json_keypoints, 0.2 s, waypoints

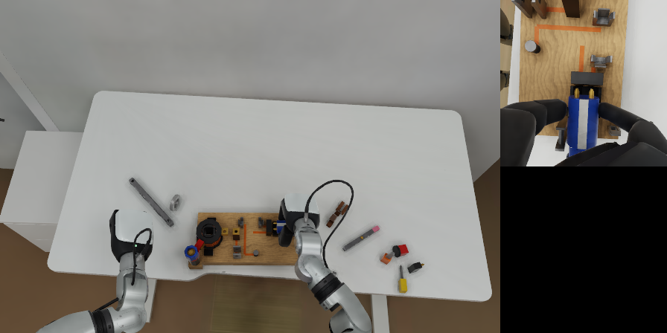R 391 -116 74, -1 25 -97, 100 4 0, 31, tips -10 88 192, -12 136 195, -17 98 120, -37 101 116, -58 103 121. L 335 250 168, 34 36 -87, 94 -17 29, 48, tips -6 72 201, -4 135 206, 5 92 124, 26 97 121, 46 101 126. Camera -3 -30 1193, 45 0 -89, 0 -100 0
{"right": {"points": [391.9, -146.6, 190.3, 365.2, -117.5, 74.1, 416.5, -115.3, 74.2], "thumb": [-10.4, 87.7, 192.0], "index": [-11.7, 135.7, 195.2], "middle": [-16.9, 97.9, 120.2], "ring": [-37.5, 100.9, 116.2], "little": [-57.9, 102.8, 120.6]}, "left": {"points": [294.3, 206.8, 272.4, 366.5, 244.6, 178.0, 302.7, 256.2, 158.2], "thumb": [-5.6, 72.0, 201.2], "index": [-4.3, 134.9, 205.9], "middle": [5.2, 91.9, 124.4], "ring": [25.5, 97.4, 121.3], "little": [45.5, 100.6, 125.9]}}

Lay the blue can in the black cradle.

{"right": {"points": [392.1, -147.0, 184.0, 380.7, -115.9, 68.3, 401.1, -115.0, 68.3], "thumb": [-10.3, 87.6, 192.1], "index": [-11.7, 135.4, 195.0]}, "left": {"points": [294.5, 206.9, 272.5, 369.1, 244.3, 178.8, 300.2, 256.8, 157.5], "thumb": [-5.6, 72.5, 201.1], "index": [-4.3, 134.6, 205.8]}}
